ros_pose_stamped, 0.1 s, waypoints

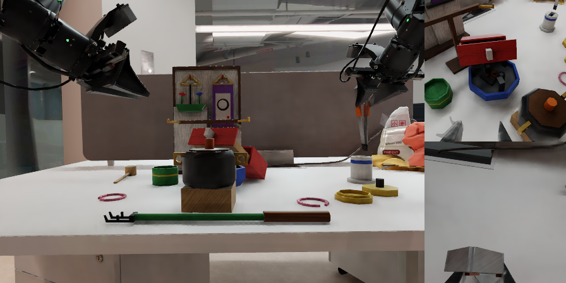R 574 -340 182, 74 15 -65, 17 -98 -3, 26. L 407 123 189, 66 -63 -42, -69 -72 0, 28. Camera -32 -14 118, 100 3 -3, 3 -100 -2
right_pose: {position: {x: 0.5737, y: -0.3397, z: 0.1822}, orientation: {x: -0.906, y: -0.071, z: -0.413, w: 0.051}}
right_gripper: {position: 0.0261}
left_pose: {position: {x: 0.4066, y: 0.1225, z: 0.1886}, orientation: {x: 0.782, y: -0.313, z: 0.500, w: 0.202}}
left_gripper: {position: 0.0279}

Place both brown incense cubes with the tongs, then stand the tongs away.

right_pose: {position: {x: 0.5736, y: -0.3374, z: 0.1831}, orientation: {x: -0.905, y: -0.078, z: -0.415, w: 0.058}}
right_gripper: {position: 0.0160}
left_pose: {position: {x: 0.4067, y: 0.1220, z: 0.1885}, orientation: {x: 0.782, y: -0.315, z: 0.498, w: 0.205}}
left_gripper: {position: 0.0283}
